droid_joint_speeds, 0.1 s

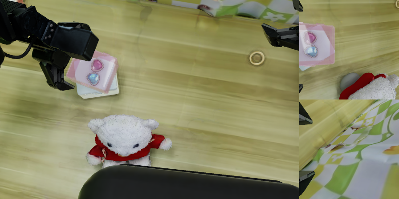R joints -2 -19 3 -122 21 59 66, 461 -196 242, 50 56 -66, 74 -67 0, 78. L joints -39 66 -69 -115 7 23 -59, 334 200 152, -12 -42 -90, -97 24 1, 106. Camera 157 29 920, 15 2 -99, 12 -99 0

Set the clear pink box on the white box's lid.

[0.00, 0.00, 0.00, 0.00, 0.00, 0.00, 0.00, 0.27, -0.11, 0.20, 0.11, -0.20, 0.16, 0.05, -0.17, 0.00]
